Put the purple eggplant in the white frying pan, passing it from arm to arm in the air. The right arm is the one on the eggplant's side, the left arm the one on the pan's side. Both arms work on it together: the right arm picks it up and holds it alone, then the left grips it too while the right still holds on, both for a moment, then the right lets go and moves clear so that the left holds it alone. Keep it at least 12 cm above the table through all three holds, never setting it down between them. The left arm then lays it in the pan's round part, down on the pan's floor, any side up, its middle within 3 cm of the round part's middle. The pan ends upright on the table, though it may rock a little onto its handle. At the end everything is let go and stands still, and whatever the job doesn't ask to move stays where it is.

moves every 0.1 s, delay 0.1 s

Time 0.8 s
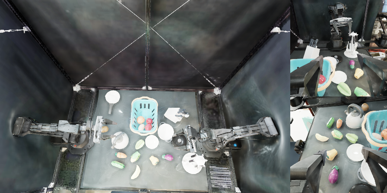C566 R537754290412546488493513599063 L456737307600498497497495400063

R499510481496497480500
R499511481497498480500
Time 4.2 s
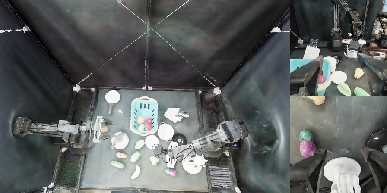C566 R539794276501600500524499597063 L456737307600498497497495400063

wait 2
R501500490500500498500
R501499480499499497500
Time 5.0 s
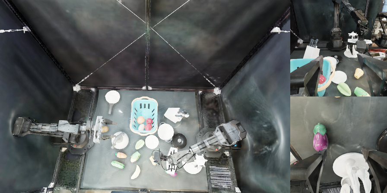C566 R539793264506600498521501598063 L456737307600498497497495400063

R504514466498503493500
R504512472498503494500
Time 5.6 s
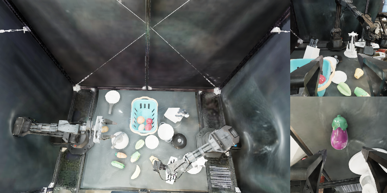C566 R541801252515599495529500596063 L456737307600498497497495400063

R503516495500502497500
R503517497500502498500
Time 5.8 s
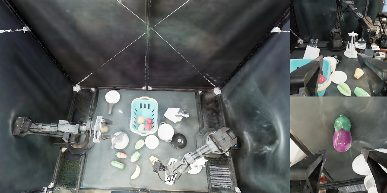C566 R541803251516599495531500595063 L456737307600498497497495400063

R504518498
R507518500
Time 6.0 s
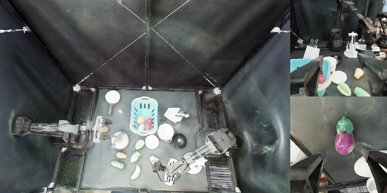C566 R540805250515599494532501595063 L456737307600498497497495400063

R508517501501501497500
R508516502502501497500
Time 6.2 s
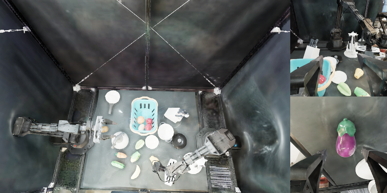C566 R541807250516599494532501595063 L456737307600498497497495400063

R508515502502502497500
R508515502501501497500
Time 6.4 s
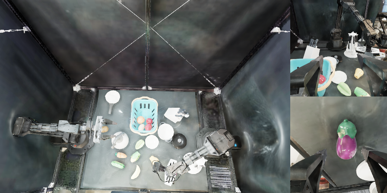C566 R541808249516599494533500594063 L456737307600498497497495400063

R507514502
R507511503501500497500
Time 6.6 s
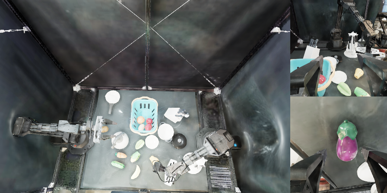C566 R541809249516599494534501594063 L456737307600498497497495400063

R507509503501500497500
R507508503
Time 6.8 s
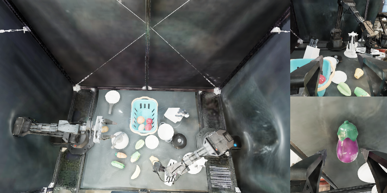C566 R541810249516598494534501594063 L456737307600498497497495400063

R507507503
R507507503
R506507503
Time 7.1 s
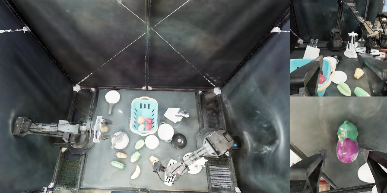C566 R542810249517598494534500594063 L456737307600498497497495400063

R505505502
R503503502
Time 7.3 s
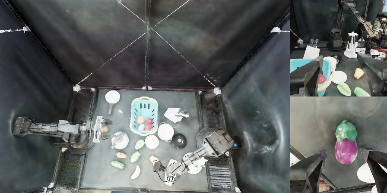C566 R543811250518598494534499594063 L456737307600498497497495400063

hold
hold
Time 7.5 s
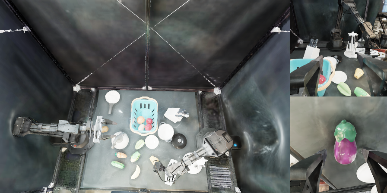C566 R543811250518598494534499594063 L456737307600498497497495400063

hold
hold
R500500500500500500460
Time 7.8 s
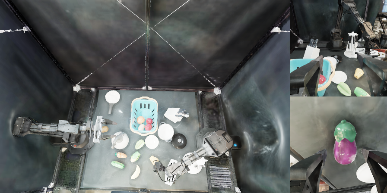C566 R543811250518598494534499594063 L456737307600498497497495400063

R500500500500500500460
R500500500500500500460
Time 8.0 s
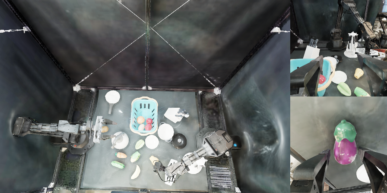C566 R543811250518598494534499594037 L456737307600498497497495400063

R500500500500500500464
R500500500500500500464
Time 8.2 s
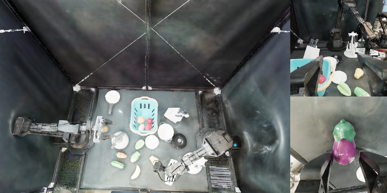C566 R543811250518598494534499594037 L456737307600498497497495400063

R500500500500500500464
R496484502499500503490
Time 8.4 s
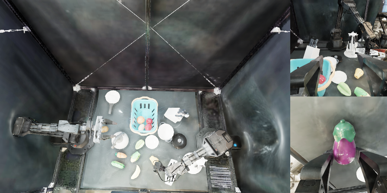C566 R543811250518598494534499594037 L456737307600498497497495400063

R492468504497499506490
R483451509494497513490
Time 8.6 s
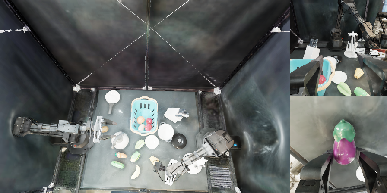C566 R543808250517598494532500595036 L456737307600498497497495400063

R476442513491497518490
R471444519491498522490
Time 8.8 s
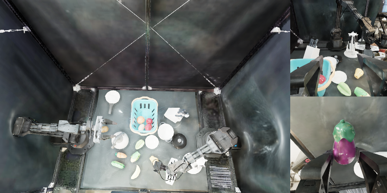C566 R539799252508599489529508595036 L456737307600498497497495400063

R469449522492498523490
R468455524494499524490
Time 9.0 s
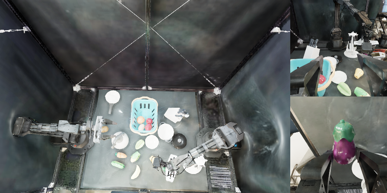C566 R534791255495599485526516595036 L456737307600498497497495400063

R466458526495500524490
R463460528496501524490
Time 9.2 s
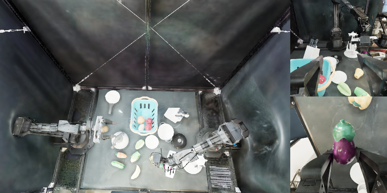C566 R529784259482597481522522595036 L456737307600498497497495400063

R461462531497502525490
R464467530499502523490
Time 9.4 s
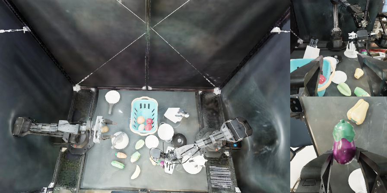C566 R522778265468593480519527594036 L456737307600498497497495400063

R467472528500502521490
R472476523501502517490
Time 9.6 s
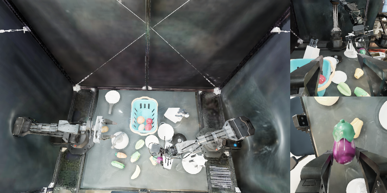C566 R516774269457588480516529594036 L456737307600498497497495400063

R472477523502502517490
R470477524502501518490
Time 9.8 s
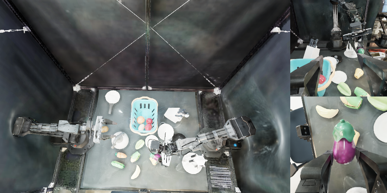C566 R512771273449584482515529595036 L456737307600498497497495400063

R472478523502502517490
R472478525503503517490
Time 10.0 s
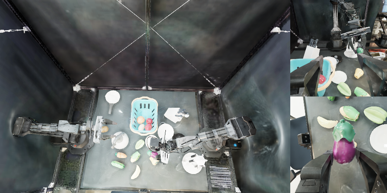C566 R506768278440578484512529595036 L456737307600498497497495400063

R470478526504502519490
R473480524504502517490
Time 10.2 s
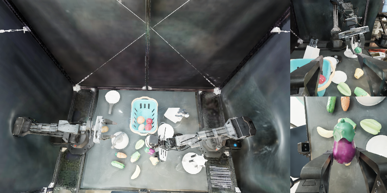C566 R502766281434573486509527596036 L456737307600498497497495400063

R472479525504502517490
R471480525506502517490
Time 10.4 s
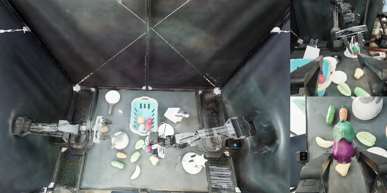C566 R498763285427567488507526596036 L456737307600498497497495400063

R475485522505502514490
R473485523506502515490
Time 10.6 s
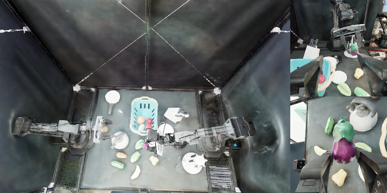C566 R494760289421560491506523597036 L456737307600498497497495400063

R470483525507502517490
R476485520506502514490
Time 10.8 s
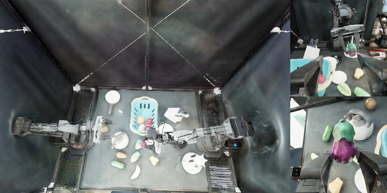C566 R488758293415552494504518598036 L456737307600498497497495400063

R476484520506502515490
R475483519507502516490
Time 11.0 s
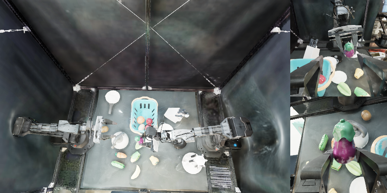C566 R486756295412547496504515599036 L456737307600498497497495400063

R478484518506502514490
R481484516506502513490
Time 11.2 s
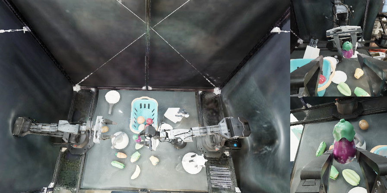C566 R482755298408540498503511599036 L456737307600498497497495400063

R483484514505502512490
R484484511504502510490
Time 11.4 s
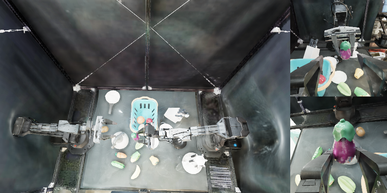C566 R480754300406534500502507600036 L456737307600498497497495400063

R486485511503502509490
R490487508502501507490
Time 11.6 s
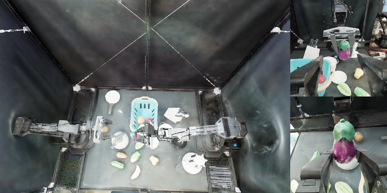C566 R478753301405531501503505600036 L456737307600498497497495400063

R488484509503501509490
R485481510505501512490
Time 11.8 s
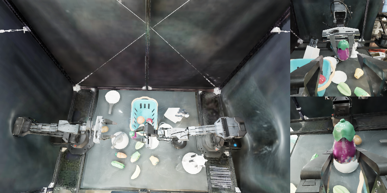C566 R477752302404528502503503600036 L456737307600498497497495400063

R488482509504501510490
R492486507502501506490
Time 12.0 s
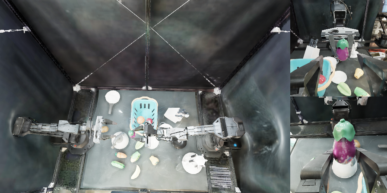C566 R475750304403522503503500600036 L456737307600498497497495400063

R495489504500501503490
R496490503500501503490
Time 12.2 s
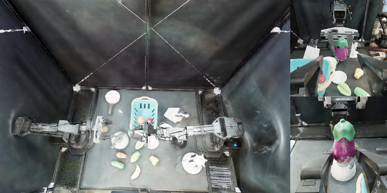C566 R474750304402522503503499600036 L456737307600498497497495400063

R496490503
R496491503
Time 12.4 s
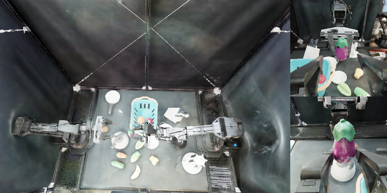C566 R474749304402521503503499600036 L456737307600498497497495400063

R497492503
R499496503
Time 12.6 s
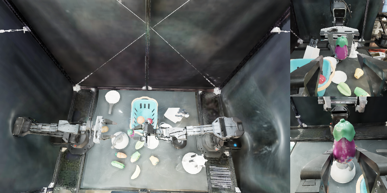C566 R474748304402520504503499600036 L456737307600498497497495400063

R500497501
hold
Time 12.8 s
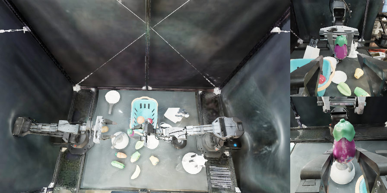C566 R474748305402520504504499600036 L456737307600498497497495400063

hold
L510501498501500501500
L521503497502501502500
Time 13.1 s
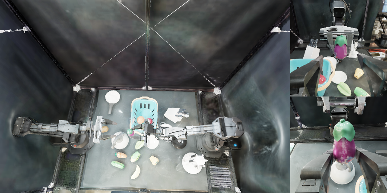C566 R474748305402520504504499600036 L457738307600498498498495400063

L532501495503501502500
L535497494504501501500
